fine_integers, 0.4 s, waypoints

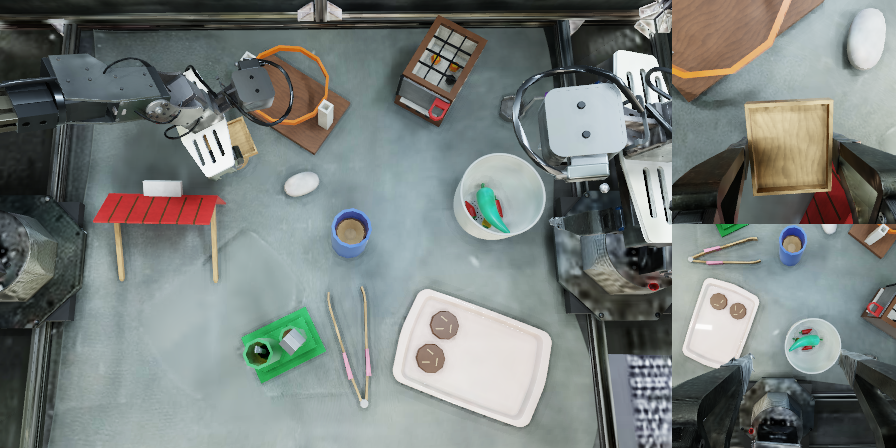R 18 -224 371, -1 35 -94, 100 4 0, 65. L 169 143 73, 7 -25 -97, -92 -38 3, 60. Camera -122 -7 845, 21 -2 -98, -1 -100 2
1823,-22389,37068,-19793,-20653,-3640,6484,16907,14275,7267,24652,-16408,2986,6041

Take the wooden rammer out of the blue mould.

1843,-22385,37067,-19797,-20642,-3645,6484,16900,14451,6967,24727,-16357,2868,5150
